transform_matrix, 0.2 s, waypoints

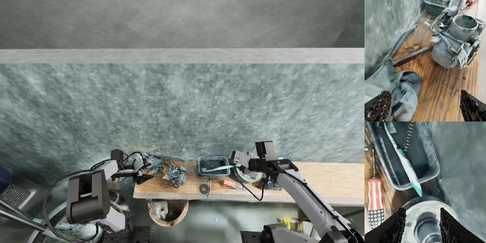R 299 -220 152, 47 33 -82, 87 -33 37, 38. L 280 247 82, 30 -79 -53, -92 -38 5, 76. Camera -88 40 869, 68 5 -73, 4 -100 -2
right matrix: 0.147 0.869 0.472 0.299 0.885 -0.329 0.330 -0.220 0.442 0.369 -0.818 0.152; gripper: 0.038
left matrix: 0.239 -0.925 0.296 0.280 -0.478 -0.378 -0.793 0.247 0.845 0.048 -0.532 0.082; gripper: 0.076

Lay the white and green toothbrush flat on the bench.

right matrix: -0.135 0.899 0.416 0.314 0.908 -0.056 0.415 -0.183 0.396 0.433 -0.809 0.120; gripper: 0.037
left matrix: -0.045 -0.990 0.136 0.281 -0.398 -0.107 -0.911 0.210 0.916 -0.095 -0.389 0.059; gripper: 0.075
